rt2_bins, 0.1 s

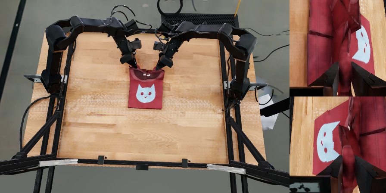R 113 -60 85, -59 52 -62, 71 -2 -70, 12. L 125 55 70, -63 -50 -59, -70 4 72, 12. Camera -253 -2 913, 25 0 -97, 4 -100 1

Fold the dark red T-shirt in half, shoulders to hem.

0 129 128 127 128 129 128 255 129 128 127 128 128 128 255
